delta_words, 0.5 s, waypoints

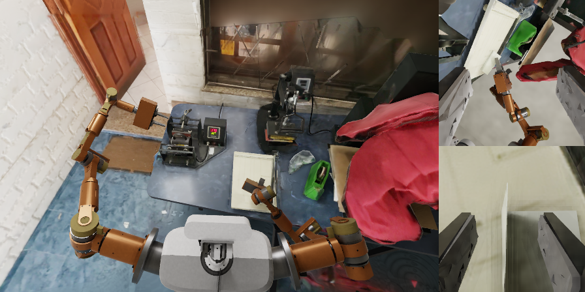R 239 1169 531, 25 76 60, 89 6 -45, 29. L -289 962 813, 91 40 -13, 42 -80 44, 41. Camera 1265, 1 83 56, 100 -1 0

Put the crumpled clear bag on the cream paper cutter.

R up 45 away 1 tipaway 0 open 22 L right 0 open 1
